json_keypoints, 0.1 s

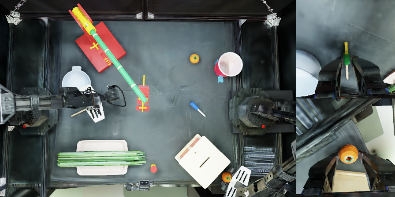R -286 -360 18, -1 1 -100, -87 49 1, 42. L 24 228 14, -6 13 -99, -91 -41 0, 11. Camera -6 4 1005, 6 -2 -100, 0 -100 2
{"right": {"points": [-285.1, -360.7, 137.9, -259.7, -374.8, 17.5, -313.2, -344.5, 18.4]}, "left": {"points": [30.5, 212.4, 133.0, 9.4, 221.6, 14.2, 37.8, 234.4, 14.2]}}

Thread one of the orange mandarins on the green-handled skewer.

{"right": {"points": [-285.8, -360.5, 140.9, -278.4, -364.4, 20.7, -295.8, -354.5, 21.0]}, "left": {"points": [30.3, 211.6, 135.7, 14.2, 223.1, 16.9, 32.5, 231.3, 17.0]}}
